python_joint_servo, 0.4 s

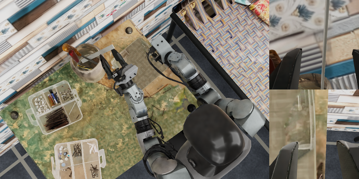R joints -49 5 -12 13 -16 65 13, 389 -117 19, 66 6 -75, 10 -100 0, 31. L joints -42 2 -9 20 19 -9 19, 437 66 207, 94 -6 33, 6 -94 -34, 42. Camera 129 188 1258, 14 -11 -98, -59 -81 1
right.servo_j([-0.858, 0.087, -0.216, 0.219, -0.287, 1.127, 0.235])
right.gripper.move(0.031)
left.servo_j([-0.731, 0.044, -0.163, 0.352, 0.337, -0.161, 0.335])
left.gripper.move(0.042)

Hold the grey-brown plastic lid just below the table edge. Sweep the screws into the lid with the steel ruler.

right.servo_j([-0.854, 0.092, -0.223, 0.260, -0.281, 1.082, 0.225])
right.gripper.move(0.030)
left.servo_j([-0.774, 0.047, -0.148, 0.434, 0.329, -0.210, 0.345])
left.gripper.move(0.041)
